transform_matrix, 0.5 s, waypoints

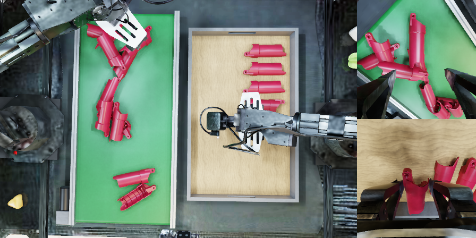R 27 -196 58, 0 -27 -96, 100 0 0, 40. L 241 151 190, 9 -8 -99, -64 -77 0, 64. Camera 10 -1 885, 3 3 -100, 2 -100 -3
right matrix: 0.003 1.000 0.000 0.027 0.962 -0.003 -0.274 -0.196 -0.274 0.001 -0.962 0.058; gripper: 0.040
left matrix: 0.766 -0.637 0.089 0.241 -0.632 -0.771 -0.077 0.151 0.118 0.003 -0.993 0.190; gripper: 0.064

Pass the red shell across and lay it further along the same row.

right matrix: 0.000 1.000 0.003 0.025 0.954 0.001 -0.299 -0.203 -0.299 0.003 -0.954 0.038; gripper: 0.000
